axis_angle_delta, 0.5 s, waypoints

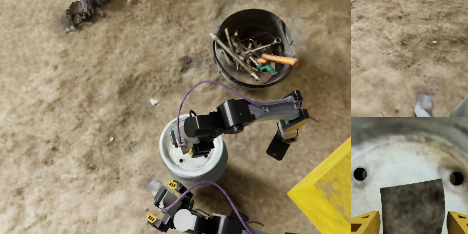R 287 70 311, 33 35 -88, 72 -69 0, 51. L 269 271 317, 85 0 -52, -1 -100 0, 93. Camera 180 320 1438, 16 -26 -95, -85 -53 0

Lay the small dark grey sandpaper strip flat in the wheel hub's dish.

right position: 0.0 -0.2 0.2; rotation: 0.15 -0.14 -0.98 0.5; gripper: 6.4
left position: 0.0 0.0 0.0
